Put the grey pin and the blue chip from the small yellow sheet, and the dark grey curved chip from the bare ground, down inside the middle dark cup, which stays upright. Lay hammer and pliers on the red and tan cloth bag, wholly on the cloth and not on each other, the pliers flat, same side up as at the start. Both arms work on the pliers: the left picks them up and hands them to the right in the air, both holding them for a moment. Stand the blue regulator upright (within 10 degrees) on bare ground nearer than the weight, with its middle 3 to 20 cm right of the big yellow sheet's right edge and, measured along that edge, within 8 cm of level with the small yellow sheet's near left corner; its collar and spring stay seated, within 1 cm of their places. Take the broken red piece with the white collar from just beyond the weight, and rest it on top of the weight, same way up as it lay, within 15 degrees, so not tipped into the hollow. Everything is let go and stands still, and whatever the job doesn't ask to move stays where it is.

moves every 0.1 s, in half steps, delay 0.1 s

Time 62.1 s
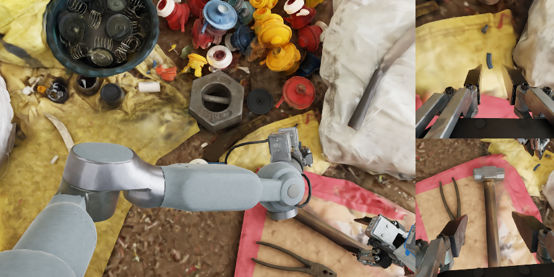C575 R571762267455585527552500586059e637633193 L556794324531584546594465502025e451691281

L507526504
L505520503
L503518503
L502510501
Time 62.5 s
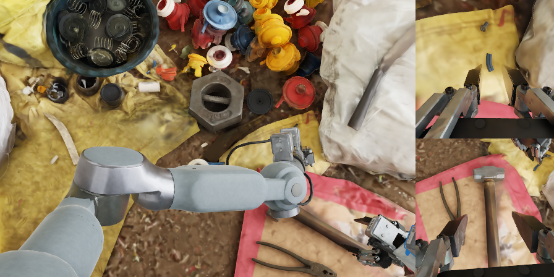C575 R571762267455585527552500586059e637633193 L557798325530584546594465502025e455692280

L502510501
L504512501
L504516501
L502514499
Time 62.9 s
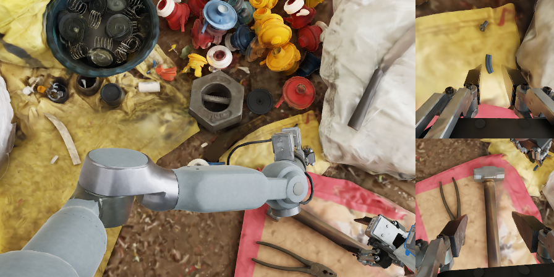C575 R571762267455585527552500586059e637633193 L558800325530584546594465502025e456692279

L501508498
hold
hold
hold
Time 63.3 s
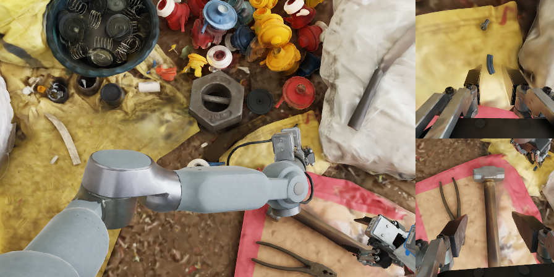C575 R571762267455585527552500586059e637633193 L559801325530584545594465502025e458693278

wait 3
L505504503
L507508504
L505506505
L499504502
L498504501
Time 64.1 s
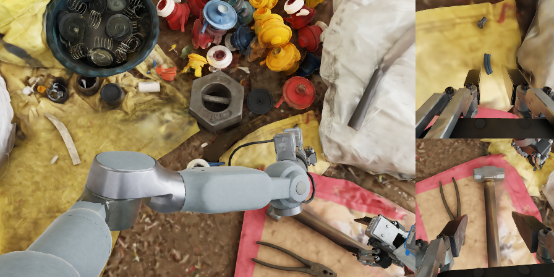C575 R571762267455585527552500586059e637633193 L560802326530584545594465502025e459693278

L498506501
L498506501
L500506500
L500506500
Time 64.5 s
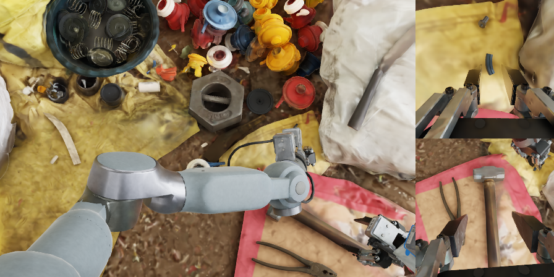C575 R571762267455585527552500586059e637633193 L559803326530584545594465502025e459693278

L500506500
L500500500
hold
hold
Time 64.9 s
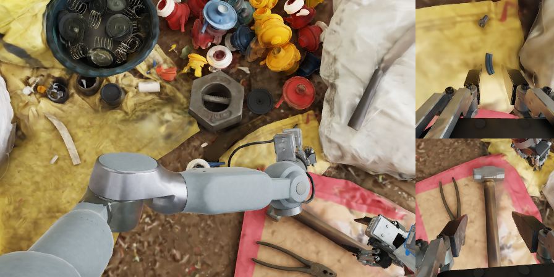C575 R571762267455585527552500586059e637633193 L560803326530584545594465502025e460693277

L498498499
L498496499
L498496499
hold
hold
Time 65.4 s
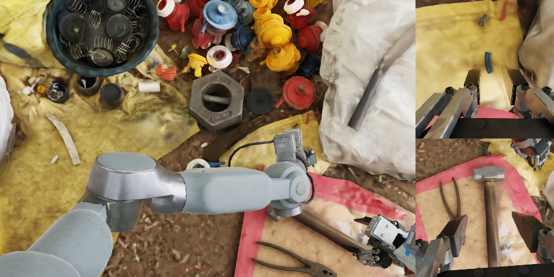C575 R571762267455585527552500586059e637633193 L560803325531584545594465502025e459693277

L497500503
L497500503
hold
hold
hold
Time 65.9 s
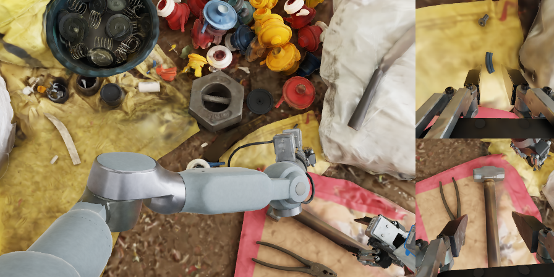C575 R571762267455585527552500586059e637633193 L559803325530584545594465502025e459693278

hold
L500500500500500500488
L500500500500500500488
L500500500500500500491
hold
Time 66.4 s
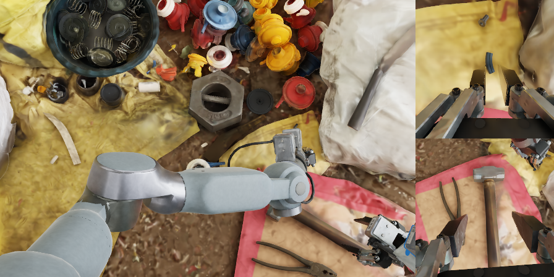C575 R571762267455585527552500586059e637633193 L559803325530584545594465502014e459693278

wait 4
L500502500
L500504500
L500506500
L500506500
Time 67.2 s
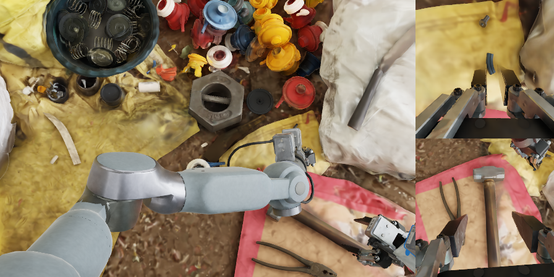C575 R571762267455585527552500586059e637633193 L559803326530584546594465502014e459693277

L503504497
L503506497
L503506495
L501506496
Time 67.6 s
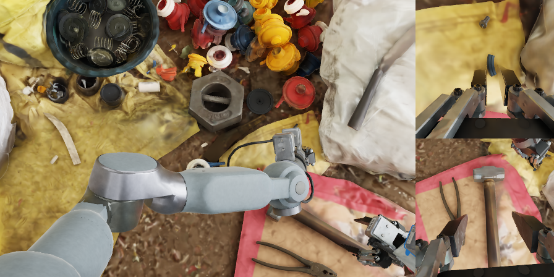C575 R571762267455585527552500586059e637633193 L559804326530584546594465502014e460693277

L500500500
hold
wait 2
L500500500500500500487
L500500500500500500487
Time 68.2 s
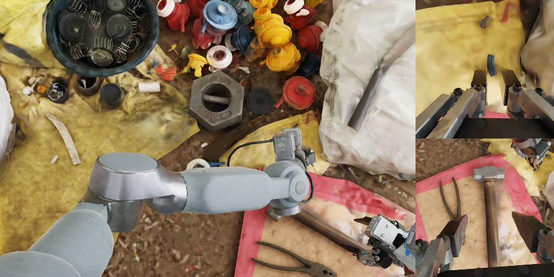C575 R571762267455585527552500586059e637633193 L559804326530584546594465502009e460693277

L500500500500500500491
L500500500500500500491
L500500500500500500491
L499490496
L498478494
L498456492
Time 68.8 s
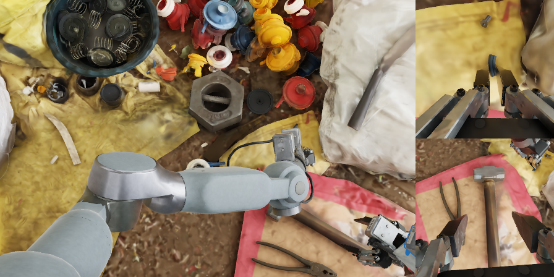C575 R571762267455585527552500586059e637633193 L558801325530584545594466503009e457692279

L497442490
L499432490
L499428490
L498426494
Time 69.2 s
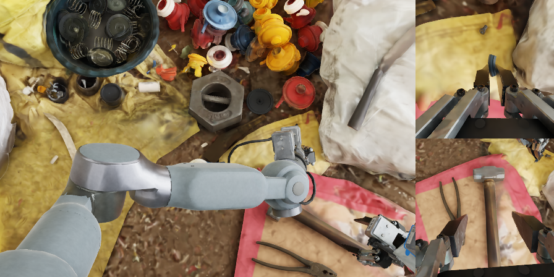C575 R571762267455585527552500586059e637633193 L556791324529584545594466503009e451690282

L496428495
L495430497
L496432499
L498446501
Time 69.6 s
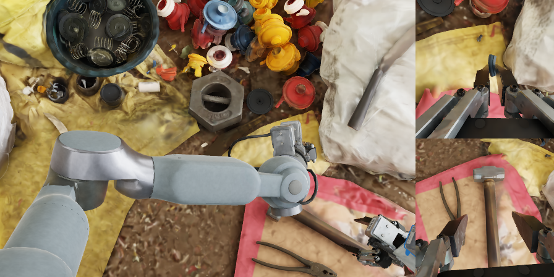C575 R571762267455585527552500586059e637633193 L554778323529584545594466502009e445688286

L500460500
L499480498
L500492500
hold
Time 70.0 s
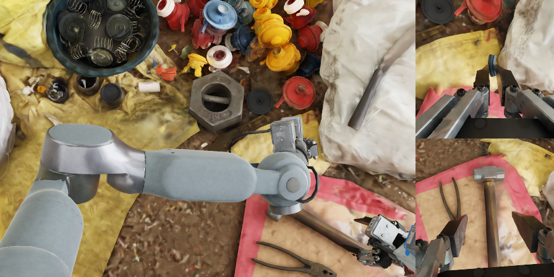C575 R571762267455585527552500586059e637633193 L554773323530584545594465502009e442686288

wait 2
L490504509e492500500
L459516530504498501492e468498499
L411532559511496503492e439494497
L362548577514496506492e409488493
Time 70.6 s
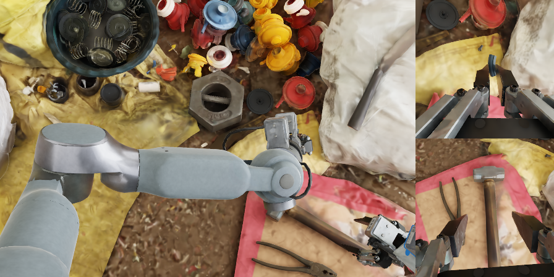C575 R571762267455585527552500586059e637633193 L542776332529581550594465501009e432684287

L323554586517498510492e386478487
L288552589520500511492e371468478
L261544582519504515492e363454470
L239534570519506517492e361440463
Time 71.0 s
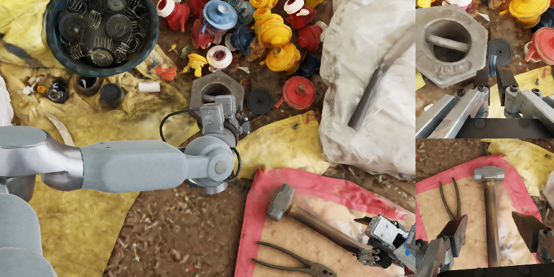C575 R571762267455585527552500586059e637633193 L505784348525576560596472496009e412678283

L234518552518508520492e367428457
L232504530515510523492e376418452
L246490514510514522492e390410448
L268480497506514521492e407410450
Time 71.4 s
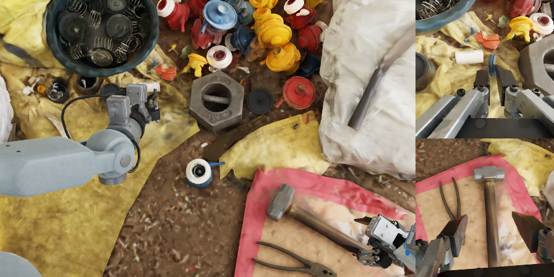C575 R571762267455585527552500586059e637633193 L447783357520571567598488484009e385660274

L298474484504512520492e426416452
L334472480503512518492e443426460
L380476480500510515492e462442469
L429486485498506509492e479466483
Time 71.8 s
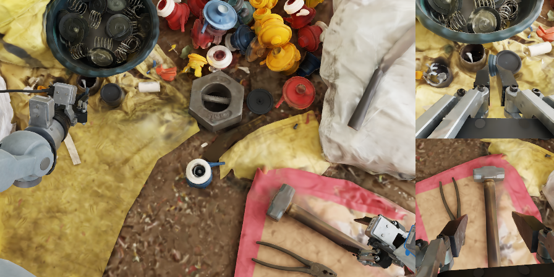C575 R571762267455585527552500586059e637633193 L418778354517572567597499477009e374648267

L474496491e492486494
L498502494
L503502497
hold
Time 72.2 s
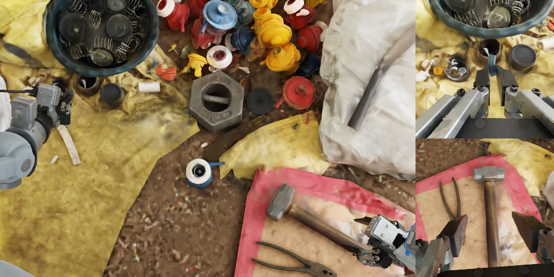C575 R571762267455585527552500586059e637633193 L415777353517573567597500476009e373646266

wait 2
L504510505
L506516513
L506530527
L505538540
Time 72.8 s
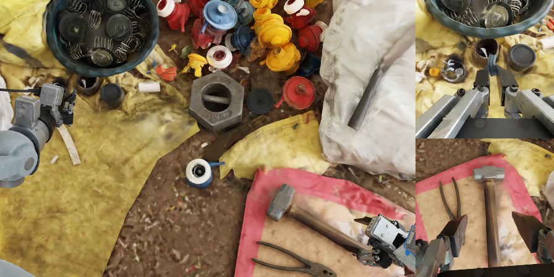C575 R571762267455585527552500586059e637633193 L417781355517573566597499475009e375648267

L504538545
L500536544
L498530536
L499526532
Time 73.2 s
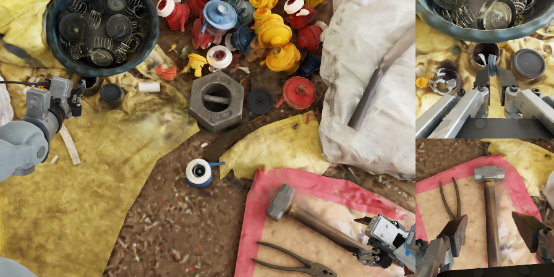C575 R571762267455585527552500586059e637633193 L419789363517573566597499475009e380657271

L498522530
L500522529
L495514520
L496512516
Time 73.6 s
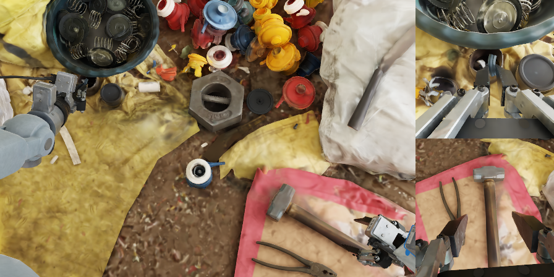C575 R571762267455585527552500586059e637633193 L420792367517573566597499475009e384661273

L496512516
L500512515
L499510513
L497512511
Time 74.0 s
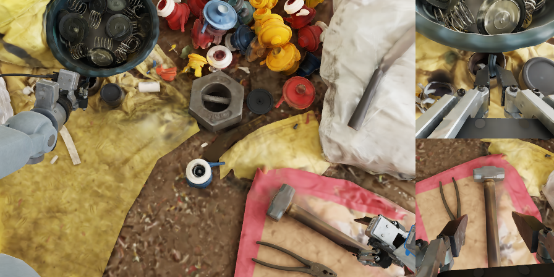C575 R571762267455585527552500586059e637633193 L420795369517573566597500475009e386663274

L498510509
L498510507
L498510509
L498508507
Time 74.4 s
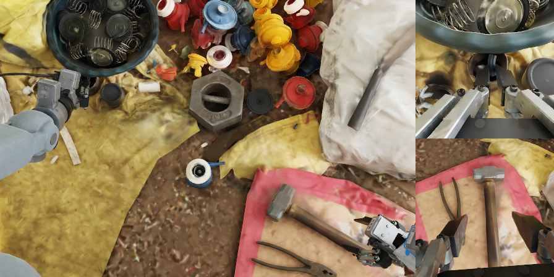C575 R571762267455585527552500586059e637633193 L420797371517573566597500475009e388665275

L497504505502498499514
L495502504502498499507
L498502501500498500505
hold
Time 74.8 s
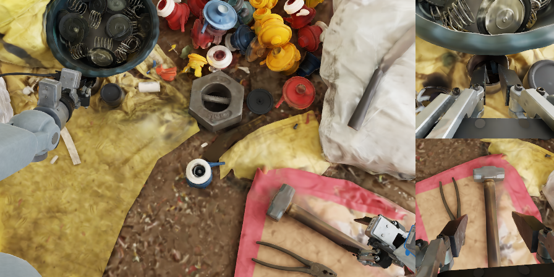C575 R571762267455585527552500586059e637633193 L420797371517572567597500476016e389666275

hold
hold
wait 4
L497490490
L495480483
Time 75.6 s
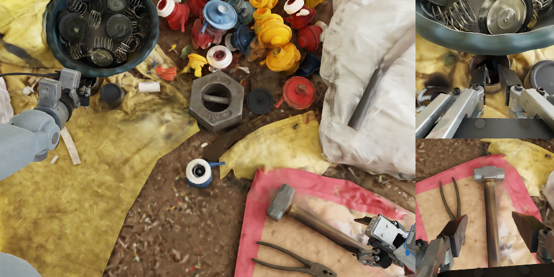C575 R571762267455585527552500586059e637633193 L420797371516572567597500477016e387664274

L493464469
L494454458
L498446455
L500442456
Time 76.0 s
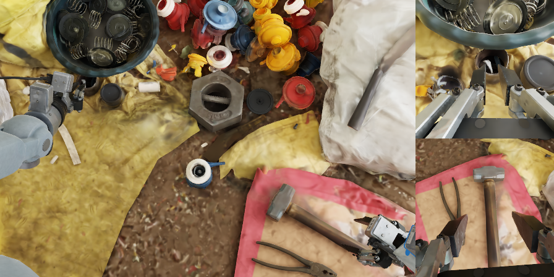C575 R571762267455585527552500586059e637633193 L417788364515572567597500477016e380656271

L502436462499502498508
L503436466499502498508
L502436470499502498506
L503436472
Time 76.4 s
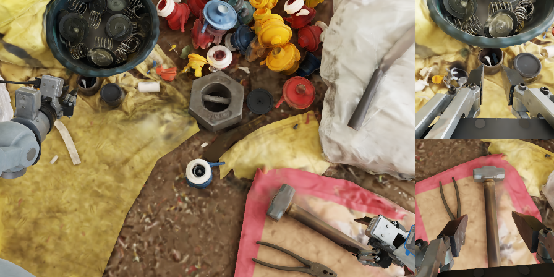C575 R571762267455585527552500586059e637633193 L415775358516572567597500477023e373645266

L502448479
L504462484
L506480492
L502492499
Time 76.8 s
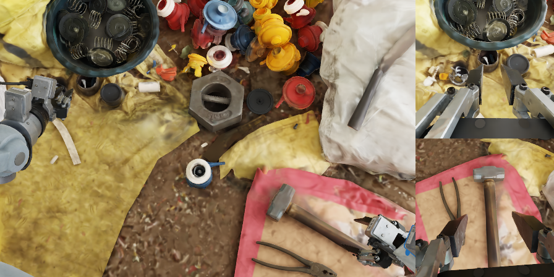C575 R571762267455585527552500586059e637633193 L415768354517573567597499477023e370639263

hold
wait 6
L510506499e503506503
L542522501496502499500e513524515
L589544500491504496500e528548532
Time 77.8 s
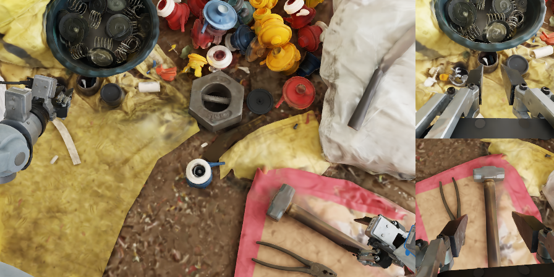C575 R571762267455585527552500586059e637633193 L421770354517574565597499476023e373643266

L635558501490504494500e544570546
L674566497488508495500e563584559
L709564489484512496500e584588568
L731552486485516498500e602586573
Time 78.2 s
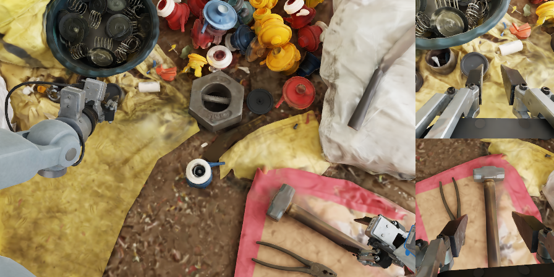C575 R571762267455585527552500586059e637633193 L451782353522579558596494471023e384655276

L752534479487520499500e619580576
L755516469490524501500e633570573
L751496462493528504500e642554568
L736480458498528507500e644540559
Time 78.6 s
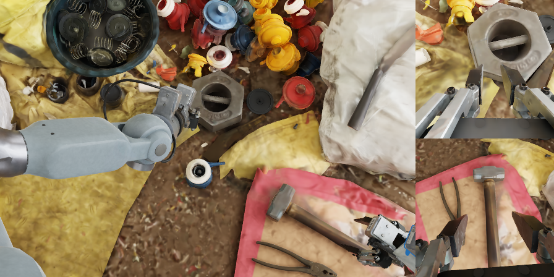C575 R571762267455585527552500586059e637633193 L509786345530584546589493454023e412670291

L716466455502528506500e639526550
L684460454502526506500e625514537
L644462459504522507500e605504526
L606468470506516507500e582500518
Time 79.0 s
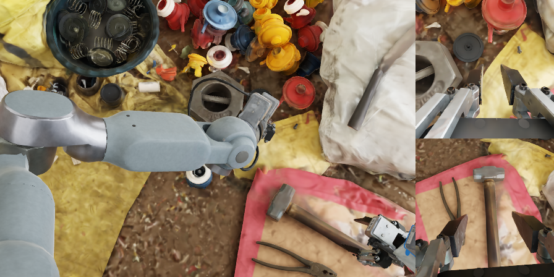C575 R571762267455585527552500586059e637633193 L544778336534584542580498439023e433674298

L561482481503510503500e550498509
L521494494e519498503
hold
L498504499
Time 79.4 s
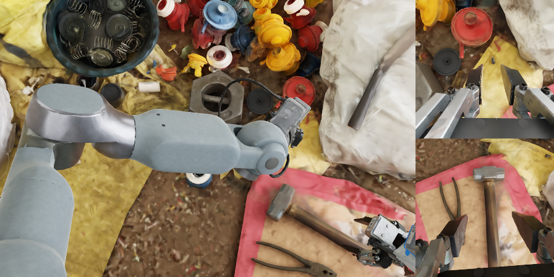C575 R571762267455585527552500586059e637633193 L549776334535584542578499437023e441674299

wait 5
L504512501
L507524502500498500500
L510544507500496500500
L513558509498496499500
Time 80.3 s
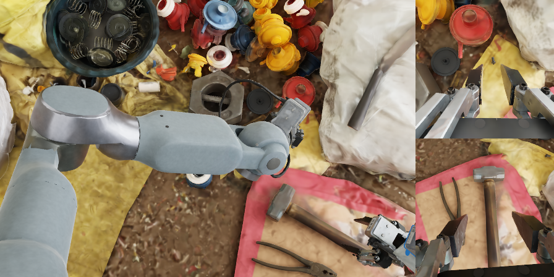C575 R571762267455585527552500586059e637633193 L551780335535584542578499438023e443675298

L512564511
L508560514500496500500
L505544509
L502536508
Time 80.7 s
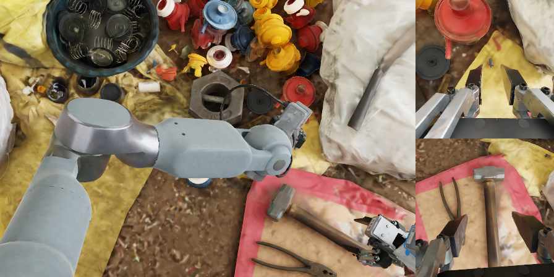C575 R571762267455585527552500586059e637633193 L554792337535584542579497439023e451679295

L504532507
L504530507
L502526506
L502520506
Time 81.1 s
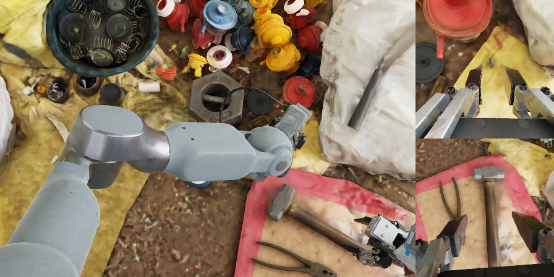C575 R571762267455585527552500586059e637633193 L555797338534584542580497439023e454681293

L501512502e504512486
L502510501e504514486
L502514499
L502514501
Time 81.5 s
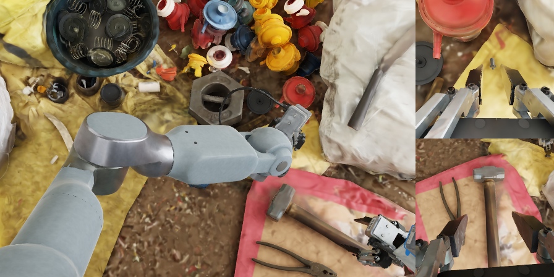C575 R571762267455585527552500586059e637633193 L555800338534584542580498439023e456683291

L505514503
L502510501
L500504500
hold
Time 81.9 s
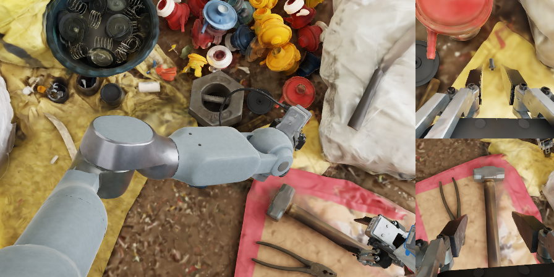C575 R571762267455585527552500586059e637633193 L556801339534584542580498440023e458684290

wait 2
L502504501
L505508505
L505508503
L501506502
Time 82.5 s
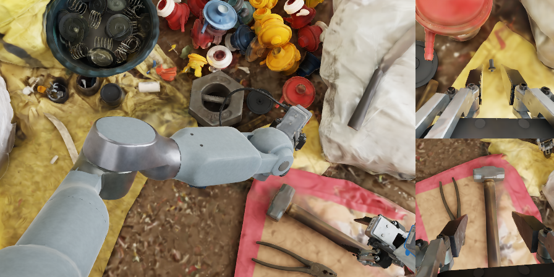C575 R571762267455585527552500586059e637633193 L557802339534584542580498440023e459684289

L500506500
L500506500
L501506498
L499506498
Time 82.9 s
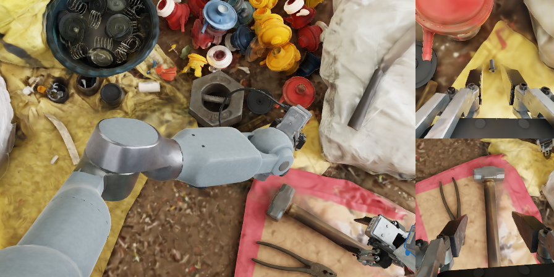C575 R571762267455585527552500586059e637633193 L556803339534584542580498440023e460684289

L501506498
L501506498
L500500500
L500500500
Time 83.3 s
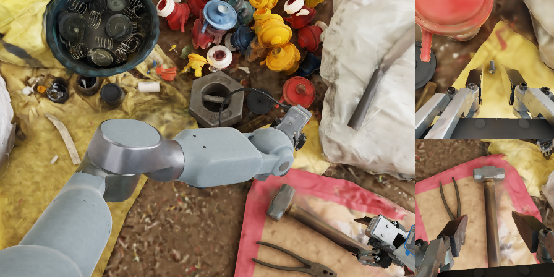C575 R571762267455585527552500586059e637633193 L557803340534584542580498440023e460684289

hold
hold
L500500500500500500477
L500500500500500500477
L500500500500500500486
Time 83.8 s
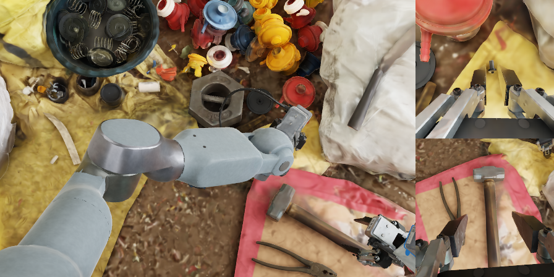C575 R571762267455585527552500586059e637633193 L557803340534584542580498440008e460684289

L500500500500500500493
L500500500500500500493
L500500500500500500493
L498490499
L496478495
L496456493
